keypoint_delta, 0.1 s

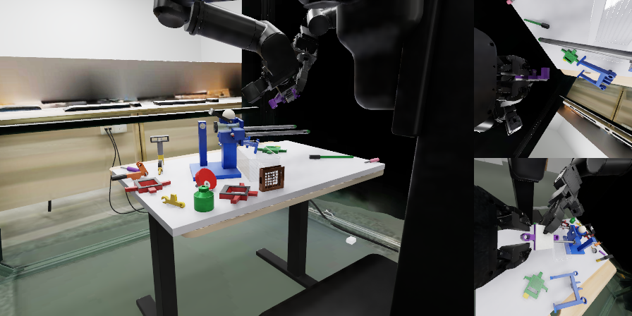R 211 73 1143, -26 75 -61, -26 55 79, 32. L 169 64 1108, 21 33 92, -50 -77 39, 13. Camera 313, 0 26 96, 100 0 0

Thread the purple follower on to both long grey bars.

R507479516501498497498503504 L500500500507510495494491505
